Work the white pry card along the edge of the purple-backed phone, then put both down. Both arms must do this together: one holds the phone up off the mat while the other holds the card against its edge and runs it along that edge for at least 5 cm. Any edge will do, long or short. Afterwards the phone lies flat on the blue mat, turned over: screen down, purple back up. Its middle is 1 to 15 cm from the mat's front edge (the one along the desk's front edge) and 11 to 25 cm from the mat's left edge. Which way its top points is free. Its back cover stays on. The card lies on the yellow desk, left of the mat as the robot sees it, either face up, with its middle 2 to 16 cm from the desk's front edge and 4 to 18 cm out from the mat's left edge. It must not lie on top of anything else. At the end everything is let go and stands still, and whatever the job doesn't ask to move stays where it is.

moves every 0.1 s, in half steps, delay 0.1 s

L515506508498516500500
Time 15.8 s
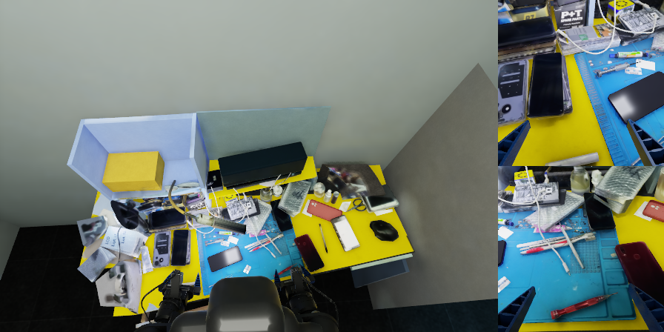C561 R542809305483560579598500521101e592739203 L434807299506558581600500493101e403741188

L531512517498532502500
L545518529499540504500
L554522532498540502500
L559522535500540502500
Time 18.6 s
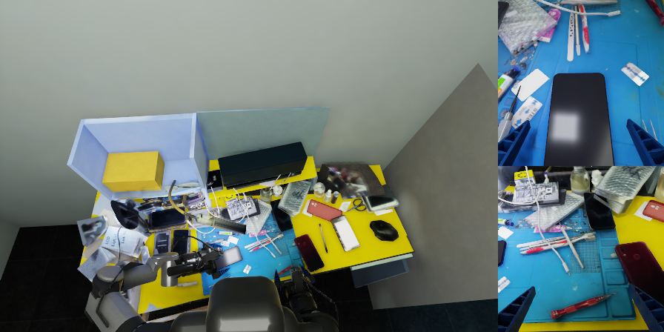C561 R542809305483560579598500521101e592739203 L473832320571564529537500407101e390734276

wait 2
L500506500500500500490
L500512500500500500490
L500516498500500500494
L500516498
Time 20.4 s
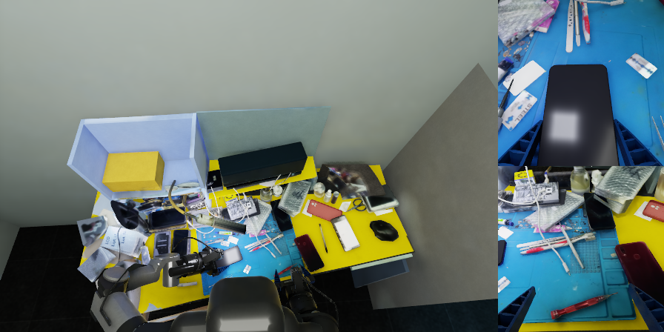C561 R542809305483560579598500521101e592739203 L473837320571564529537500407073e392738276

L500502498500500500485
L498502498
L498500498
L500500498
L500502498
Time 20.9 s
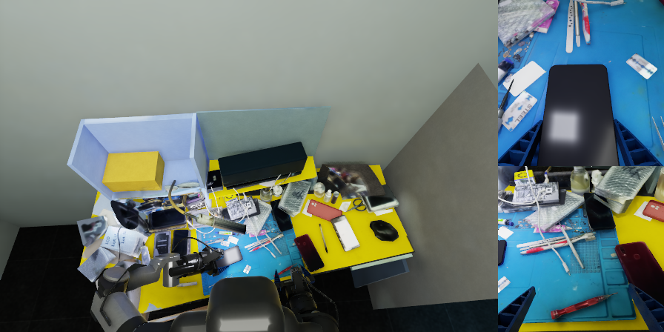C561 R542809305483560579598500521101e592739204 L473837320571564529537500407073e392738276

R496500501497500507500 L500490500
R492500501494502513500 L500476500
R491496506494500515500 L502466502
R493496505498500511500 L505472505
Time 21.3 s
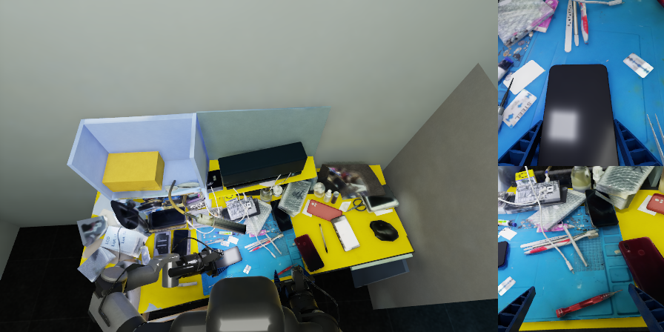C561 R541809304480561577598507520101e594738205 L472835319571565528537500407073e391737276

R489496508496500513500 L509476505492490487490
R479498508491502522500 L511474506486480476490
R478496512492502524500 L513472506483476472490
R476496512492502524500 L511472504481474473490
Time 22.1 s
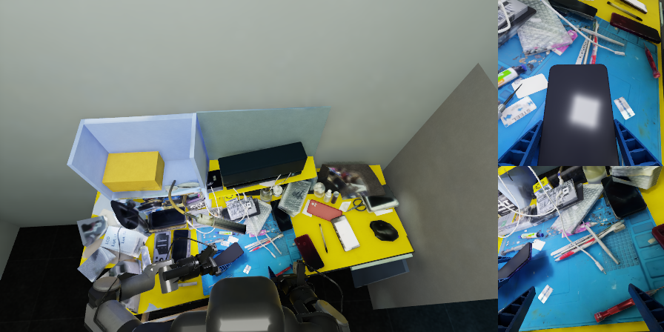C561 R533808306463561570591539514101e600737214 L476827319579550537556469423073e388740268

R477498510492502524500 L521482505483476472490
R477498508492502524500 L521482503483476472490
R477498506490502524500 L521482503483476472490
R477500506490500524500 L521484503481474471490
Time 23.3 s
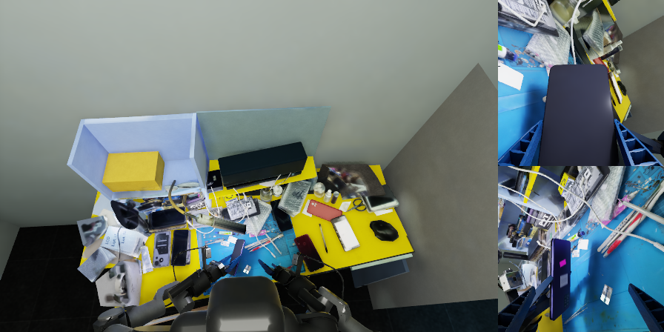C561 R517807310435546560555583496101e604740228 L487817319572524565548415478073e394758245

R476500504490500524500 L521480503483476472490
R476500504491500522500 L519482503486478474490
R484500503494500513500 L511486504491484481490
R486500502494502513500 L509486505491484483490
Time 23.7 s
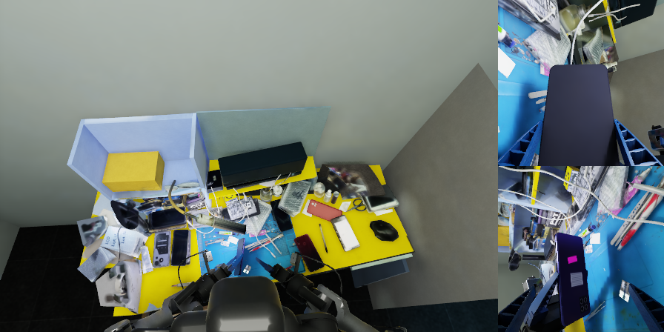C561 R513807311429540558544590491101e603742232 L491815319567521571537407493073e399762238

R484500503493502517500 L509486507491482481490
R482500501493502517500 L515486504489484482490
R488500502497500509500 L507490505494490489490
R490500500497500509500 L505486507496490488490
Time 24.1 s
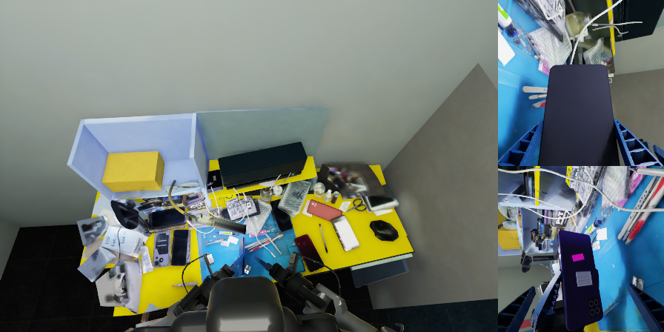C561 R510807311426535557534593486101e602744234 L493814318562520576527404503073e404765232

R488500500496500511500 L505486507494488487490
R486500500494502511500 L509486505491488485490
R488500502496502511500 L507486505494488487490
R490500502497500509500 L505488505496490490490
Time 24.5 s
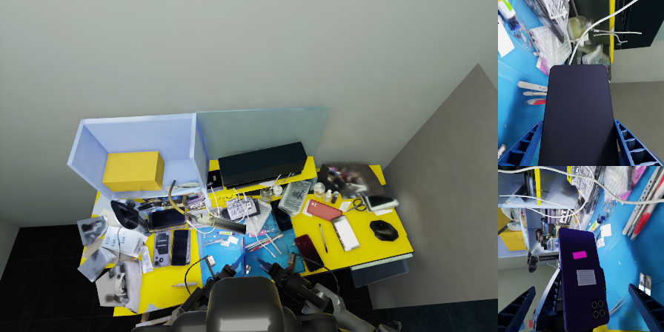C561 R508807311424532557527595484101e602745235 L494813318558519579519402510073e408767228

R492500499497500509500 L503488506496490490490
R490498500495500509500 L505488505496490488490
R490500500495500509500 L507488505494490489490
R490500502498500511500 L505488505494490489490
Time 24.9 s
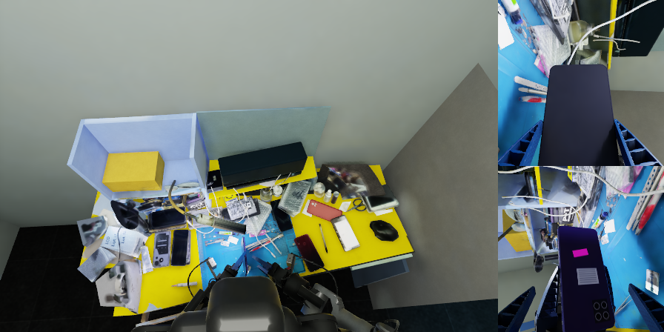C561 R507807311422529556522596481101e601746236 L496812318554519582512402514073e411768224

R490500500496502511500 L503486506494490489490
R490502500495502507500 L503488506496492490490
R490500500495500509500 L503488506494490489490
R490498500496500513500 L503490506491486485490
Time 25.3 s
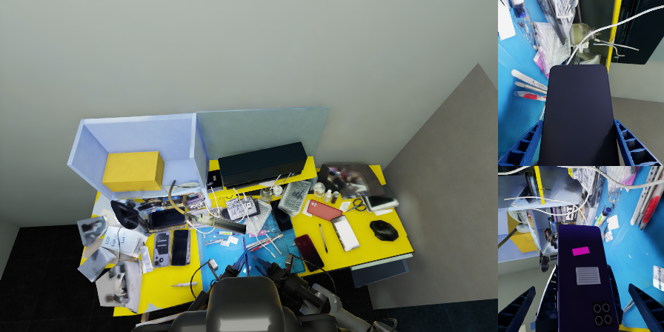C561 R505807311421525556515596478101e600748237 L497811318551519584505402519073e416768220

R490500500494502515500 L505488505491484483490
R490500500494502513500 L503490506494486487490
R494502499497500507500 L499490506497492492490
L497492507
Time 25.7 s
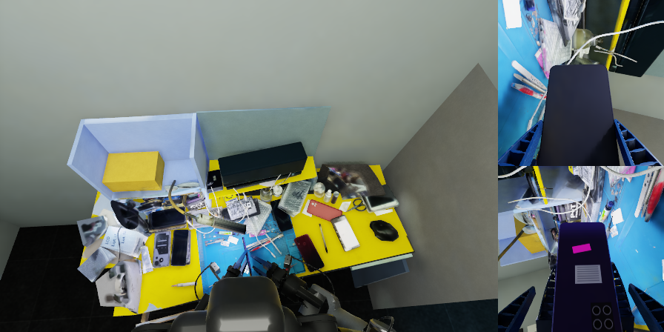C561 R504807311420520556507597475101e598749239 L498810318545520587495403525073e421769216

L497494507
L499494506
L499494504
L499494504
L499496504
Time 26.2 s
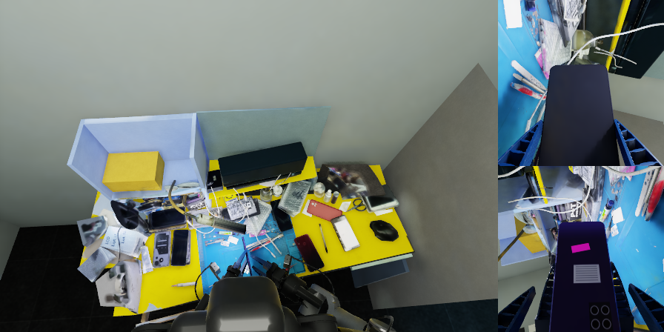C561 R503807311420520556506597475101e598749239 L498809319545520587494403526073e422769216

L499496504
hold
hold
hold
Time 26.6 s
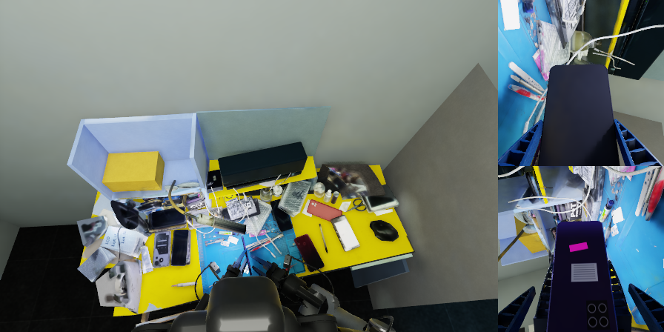C561 R503807311419520556506597475101e598750239 L498809319545520587494403525073e422769216

hold
R498500500500500500491
R494500499500500500491
R490500500500500498494
R490500500
R492498499
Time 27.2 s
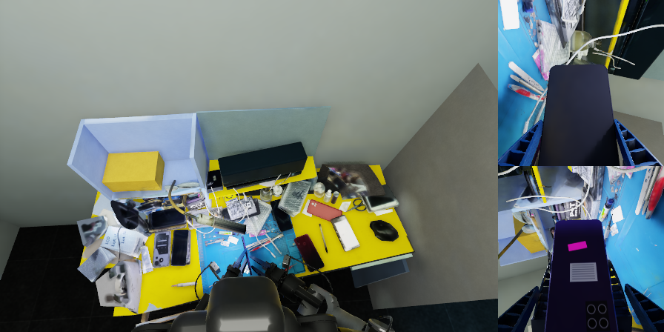C561 R502807311420520556507596474093e598750239 L498809319545520587494403525073e422769216

R492498499
R492498499
R492500499
R492500499
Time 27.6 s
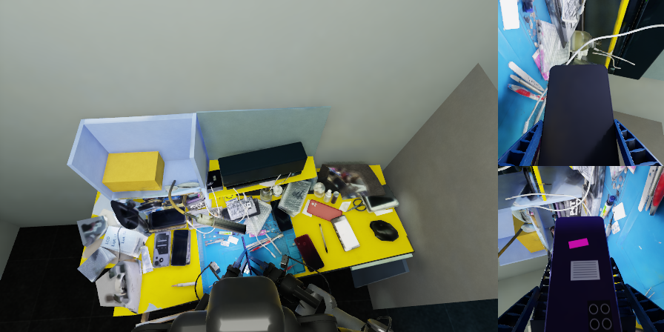C561 R500807311420520556507596474093e597751239 L498809319545520587494403525073e422769216

R492500499
R496500501500500500466
R500500500500500500466
R500500500500500500478
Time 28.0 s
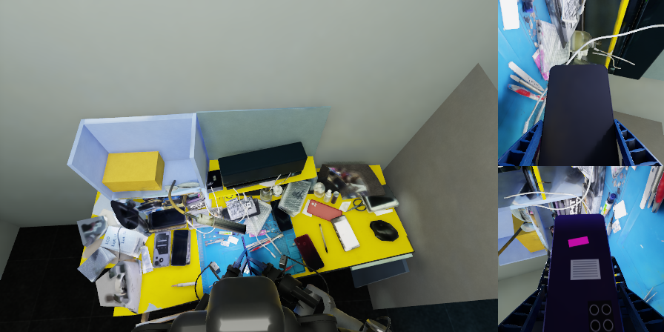C561 R499807310420520556506596474077e596752239 L498809319545520587494403525073e422769216

R500500500500500500486
R500500500500500500486
R500500500500500500486
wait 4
L500502500500500500523
L500502500500500500523
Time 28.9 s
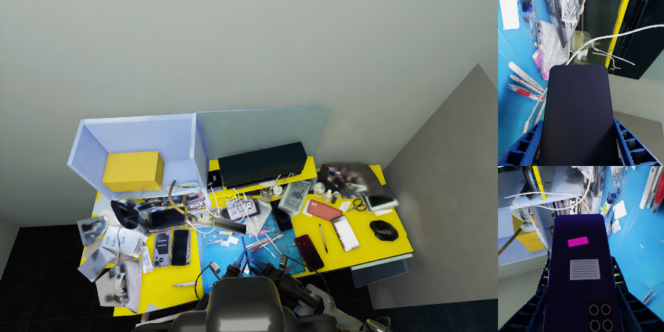C561 R499807310420520556507596474073e596752239 L498809319545520587494403525075e422769216

L500502498500500500518
L499504496
hold
hold
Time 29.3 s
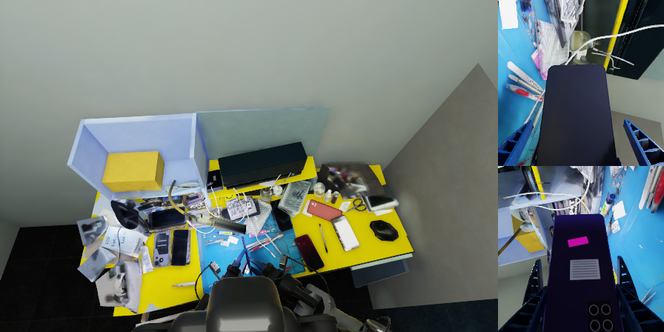C561 R499807310420521556507596474073e596752239 L498809319545520587493403525095e422769216

hold
R508502501 L493500497
R516504501 L485500494
R527510502511494490490 L477500496502506512500
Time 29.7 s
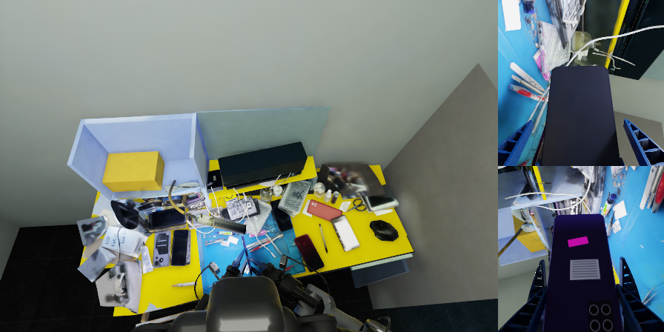C561 R500807310420520556506596474073e597751239 L496809319545520587494403525095e421769215

R529510501519486481490 L475504498504512526500
R523508502516488485490 L478504502503508520500
R523506502518488485490 L479506508501506518500
R524510500521484480490 L482508511504510526500
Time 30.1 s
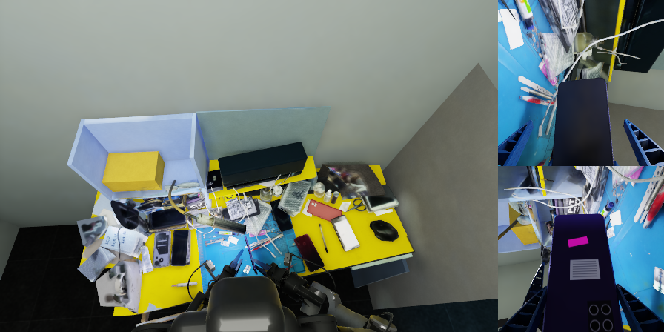C561 R504808310418522552517597485073e599748242 L493810318548524584509403523095e420767212

R523508504515488483490 L480506512503506518500e527498481
R523506504516488485490 L482508513503508518500
R527508502521484482490 L485510517502512524500
R523508502516488485490 L485506517503506520500e534504494
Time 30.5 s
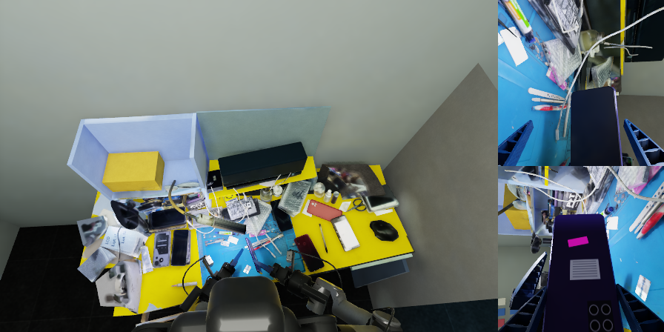C561 R508810310415525547529596500073e602745245 L491812320550530581527405519095e425768209

R523508504515488483490 L485508517503506520460
R525510502521486480490 L489512516504512526460
R523506504518488485490 L489504520503508520460
R523506504516488485490 L491504520503508520460
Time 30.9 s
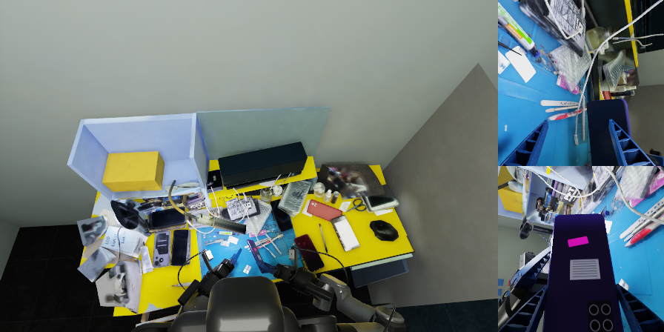C561 R513812310415530543539591515073e604742248 L488815323550537578543411514057e430769210

R527508504521486480490 L491508522504512526460e486508527
R523508504516488485490 L493504519505508519472e476506526
R523506504516488485490 L497506517506510521488
R527508504521486480490 L497512517504514526500
